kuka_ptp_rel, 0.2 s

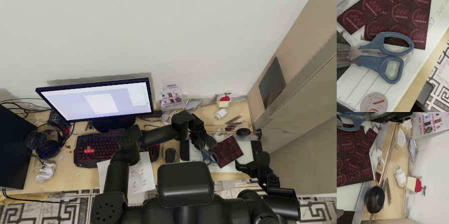R joints 57 -8 -43 -159 -22 49 32, 251 -341 151, 78 19 -60, 25 -97 2, 107. L joints -64 3 -89 -73 -3 11 -76, 343 -146 46, -32 -20 -93, -54 84 0, 20. Camera 28 35 1166, 44 -1 -90, -6 -100 -2

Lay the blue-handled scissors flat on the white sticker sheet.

L: PTP_REL {A1 -0.81, A2 0.86, A3 0.65, A4 -2.21, A5 0.45, A6 1.33, A7 -0.88}
L: GRIP(6.0)
